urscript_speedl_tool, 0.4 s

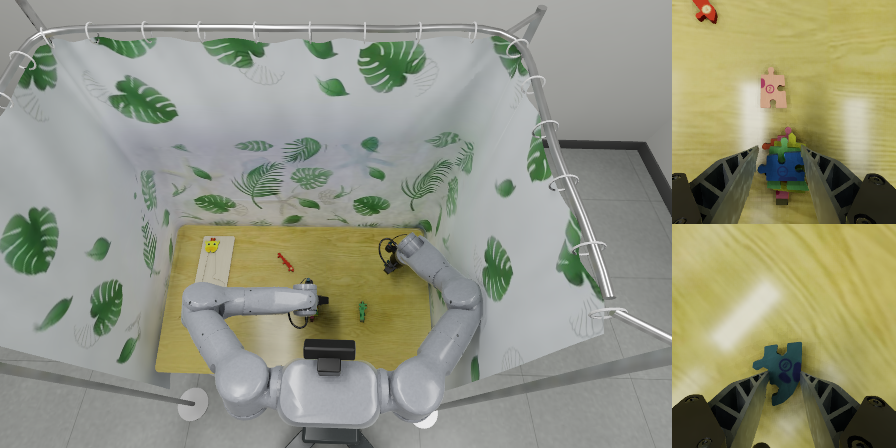R 234 1369 592, -16 97 17, 71 -1 70, 23. L -92 1351 429, 0 96 28, 100 0 2, 35. Camera 1407, 0 87 50, 100 0 0

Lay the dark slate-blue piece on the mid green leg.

speedl(in_tool([-0.024, -0.107, -0.026, -0.11, 0.02, 0.45]), a=5) # right
rq_move(204) # right
speedl(in_tool([0.101, -0.054, 0.025, 0.10, -0.03, -0.36]), a=5) # left
rq_move(143) # left
